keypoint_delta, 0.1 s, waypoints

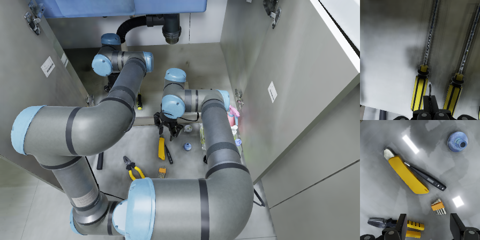R -63 840 464, -14 96 -26, 83 -3 -56, 56. L -305 835 671, -8 98 -19, 96 12 26, 3. Camera 1007, 0 84 55, 100 0 0

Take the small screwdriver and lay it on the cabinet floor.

R487547483499484436509485476 L472511541482494480489495493
